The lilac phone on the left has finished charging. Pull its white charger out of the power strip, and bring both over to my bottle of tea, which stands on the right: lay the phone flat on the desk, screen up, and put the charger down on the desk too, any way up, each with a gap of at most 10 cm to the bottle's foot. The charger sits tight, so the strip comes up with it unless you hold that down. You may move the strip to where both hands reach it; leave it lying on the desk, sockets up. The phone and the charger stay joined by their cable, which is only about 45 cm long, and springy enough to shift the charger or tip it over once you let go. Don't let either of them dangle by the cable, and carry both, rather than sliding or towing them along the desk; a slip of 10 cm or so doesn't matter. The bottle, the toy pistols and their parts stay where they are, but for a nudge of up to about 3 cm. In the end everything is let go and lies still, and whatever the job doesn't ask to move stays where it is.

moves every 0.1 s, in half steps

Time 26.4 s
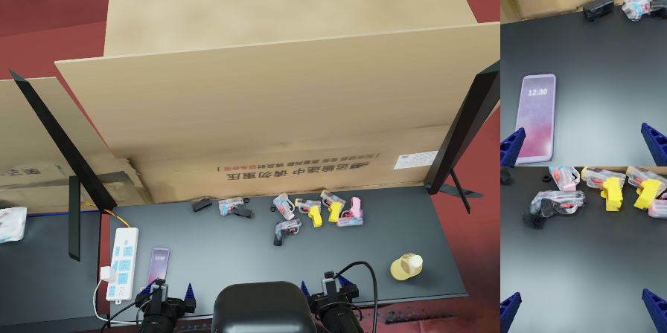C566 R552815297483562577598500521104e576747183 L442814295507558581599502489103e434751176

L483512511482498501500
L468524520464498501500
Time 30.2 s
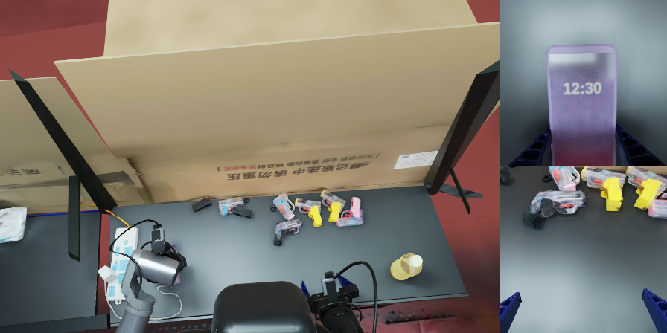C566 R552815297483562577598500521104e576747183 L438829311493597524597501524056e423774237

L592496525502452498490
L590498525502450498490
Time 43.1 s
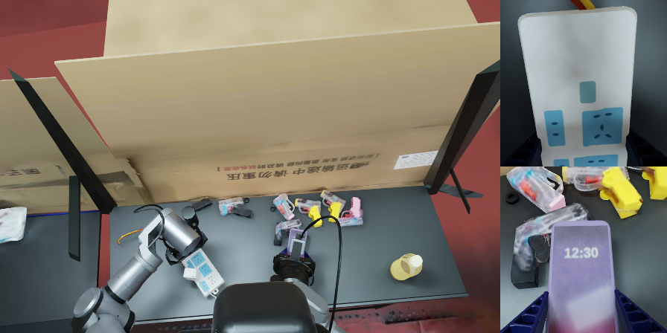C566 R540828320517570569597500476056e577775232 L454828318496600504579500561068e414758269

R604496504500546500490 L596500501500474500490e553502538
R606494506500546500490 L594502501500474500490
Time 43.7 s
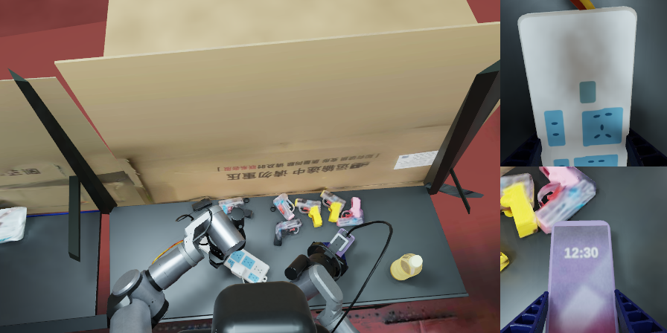C566 R572828321548571552573500432056e574775233 L484828319495600503555500583068e435759278

R572494507500530500490 L570518503500482500490
R549494510502518500490 L554530500500490500490
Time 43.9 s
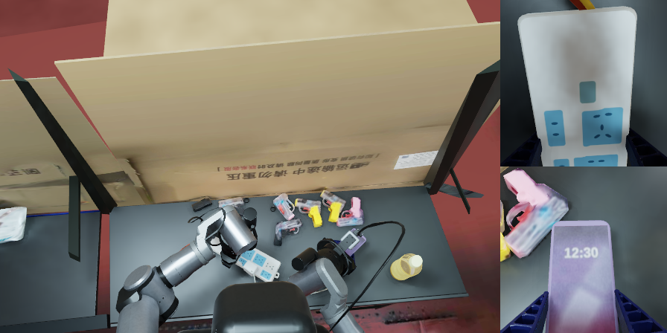C566 R579827321553571547567500426056e574775234 L491830319495600503551500586068e441759279

R536496507502508500490 L526534498
R534496506e528492506 L514530499e505488512
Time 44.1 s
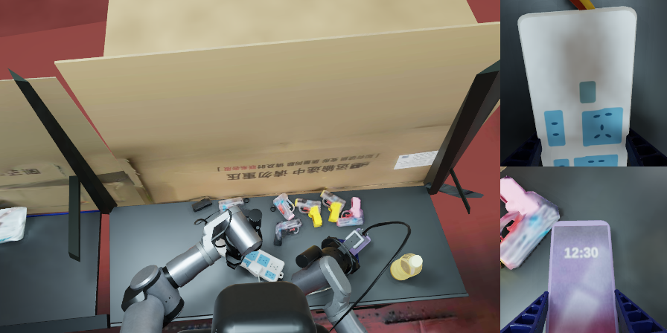C566 R582828322553571546565500424056e576775235 L494834319496600502549500587068e443759280

R533496508e530490504 L504526498e493486514
R533494510 L498520502
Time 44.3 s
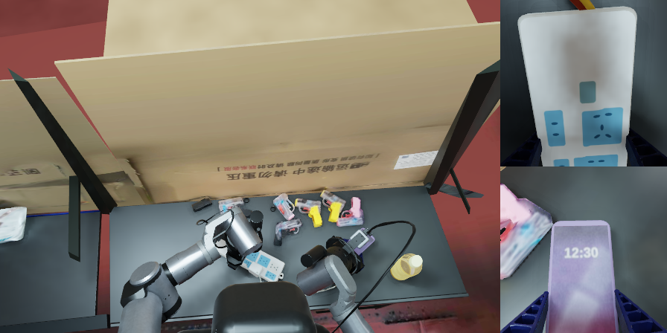C566 R586828322553571546565500424056e579774235 L493836319495600502549500587068e443757281

R520494507 L500512500
R508496503 L502504498
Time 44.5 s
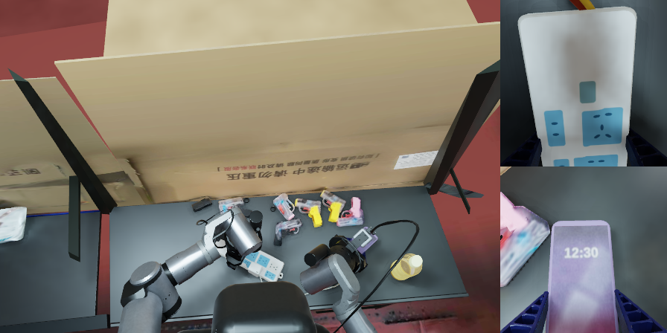C566 R587827323554571546565500424056e580774235 L493837320495600502549500587068e443757281

L502502496
L502502496
L502502496
L502502496
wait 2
R496512478500506500490
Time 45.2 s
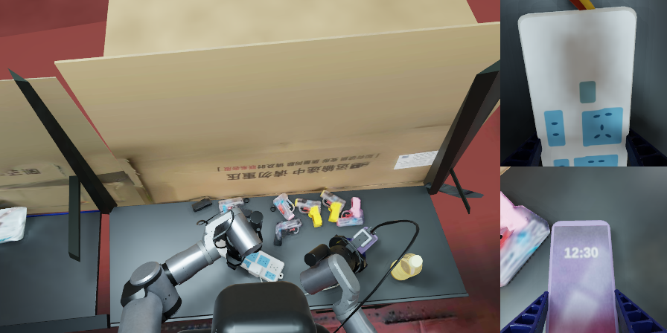C566 R588827322554570546564500423056e579774234 L493837319495600502549500587068e443757281

R491526455500510500490
R489544461
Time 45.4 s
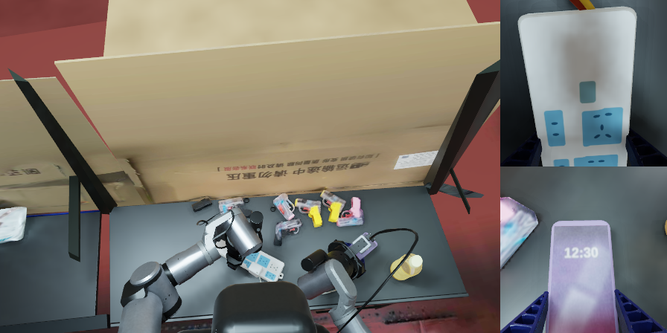C566 R587830318556570544562501421056e578774232 L493837319495600502549500587068e443757281

R495548484
R498536494
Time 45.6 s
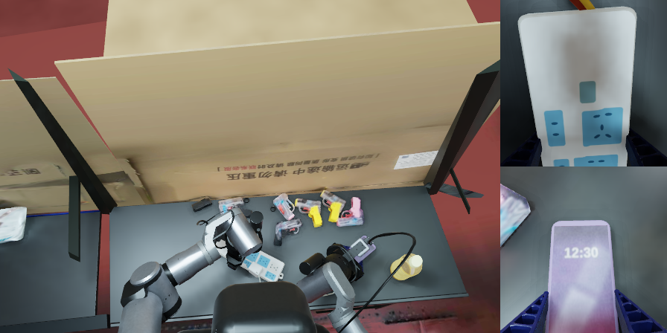C566 R587835317556570544562501421056e577774231 L493837319495600502549500587068e443757281

R498528494
R500514498500500500516
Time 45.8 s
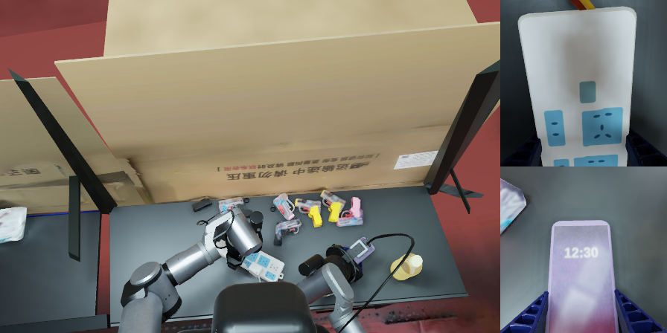C566 R587837317556570544562500421057e577774231 L493837319495600502549500587068e443757281

R498506498500500500516e510498505
R498502498500500500513e510498505
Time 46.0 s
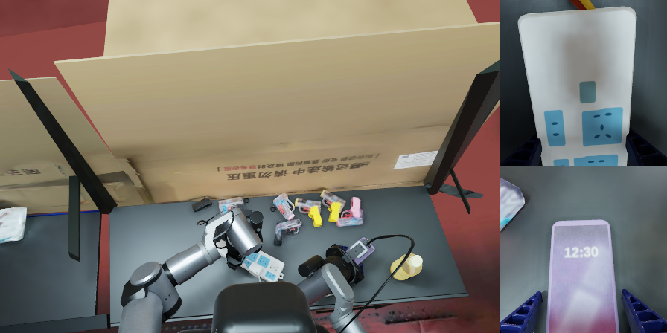C566 R586837317556570544562501421070e578774231 L493837319495600502549500587068e443757281

hold
hold
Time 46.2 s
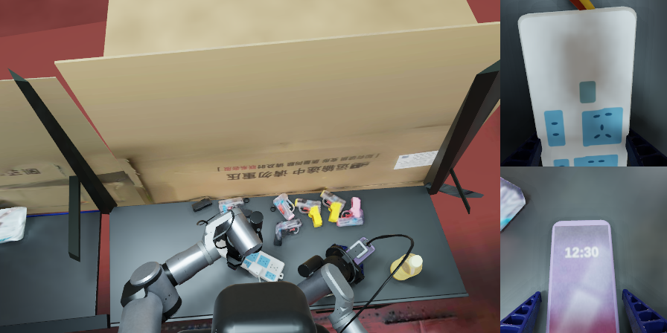C566 R586837317556570544562501421070e578774231 L493837319495600502549500587068e443757281

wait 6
R494474496
R487448491
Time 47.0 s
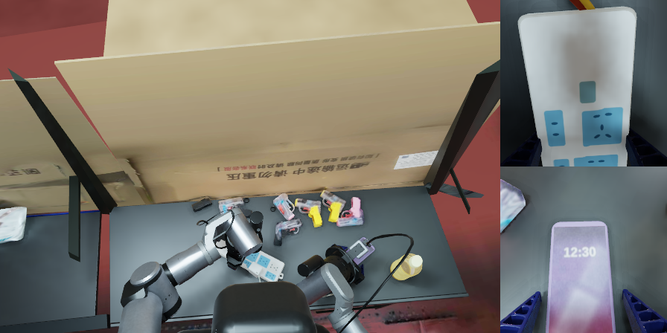C566 R586834316556570544562500421070e578774231 L493837319495600502549500587068e443757281

R469436490502492500500
R457436485504486500500
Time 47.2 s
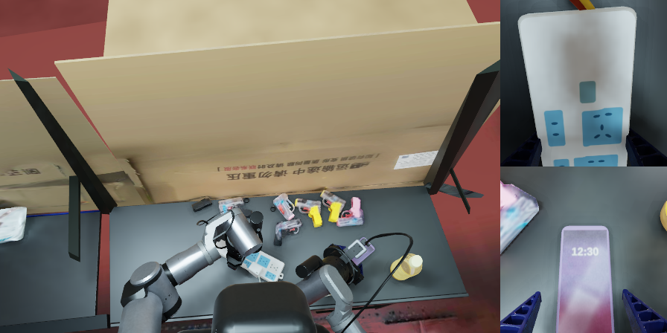C566 R582827315555570546564500423070e579773229 L493837319495600502549500587068e443757281

R447450484508468503500
R441464486512452501500
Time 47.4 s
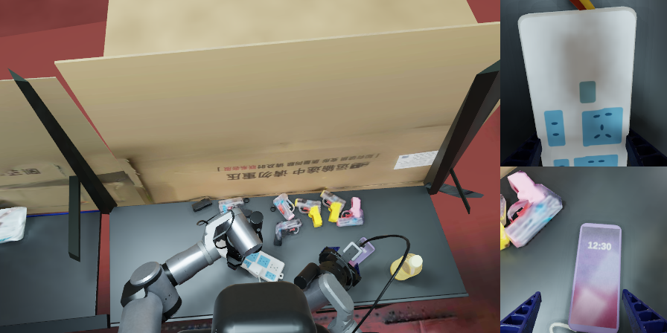C566 R576822314547568556574503433070e583771225 L493837319495600502549500587068e443757281

R437474479512446499500
R429478479510444501500
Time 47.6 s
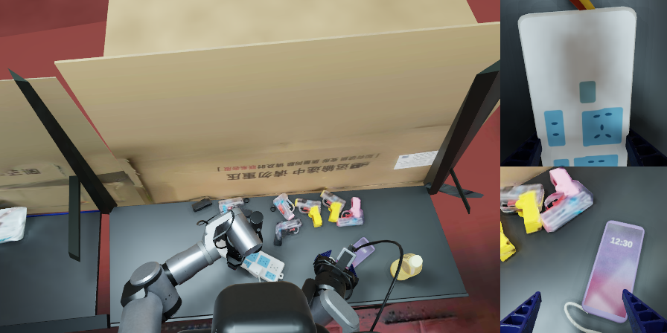C566 R570819312535565567586506450070e589767219 L493837319495600502549500587068e443757281

R429482479510446501500e550452452
R429482481510446501500e547452459
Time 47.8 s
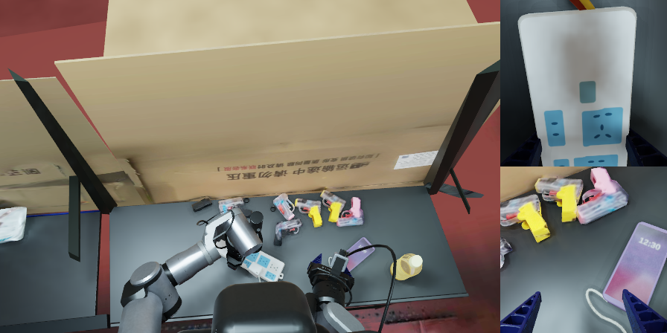C566 R562817311520562576595507469070e595762215 L493837319495600502549500587068e443757281

R429484479510446501500
R431484481512446499500
